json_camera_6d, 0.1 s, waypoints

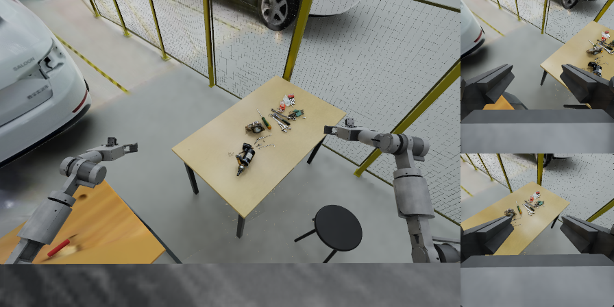R 465 -112 965, 3 -24 97, 100 1 -2, 74. L -463 -36 979, 2 -22 98, 100 -1 -2, 74. Base. Camera 1258, 0 -57 -82
{"right": {"position": [0.465, -0.112, 0.965], "rotation": [0.005, -0.971, -0.240, 1.000, 0.011, -0.025], "gripper": 0.074}, "left": {"position": [-0.463, -0.036, 0.979], "rotation": [-0.019, -0.976, -0.217, 1.000, -0.014, -0.024], "gripper": 0.074}, "base": [0.000, 0.000, 0.000]}

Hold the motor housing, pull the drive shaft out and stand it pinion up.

{"right": {"position": [0.465, -0.111, 0.965], "rotation": [0.006, -0.971, -0.240, 1.000, 0.012, -0.024], "gripper": 0.074}, "left": {"position": [-0.464, -0.036, 0.979], "rotation": [-0.018, -0.976, -0.219, 1.000, -0.013, -0.024], "gripper": 0.074}, "base": [0.027, -0.013, 0.018]}
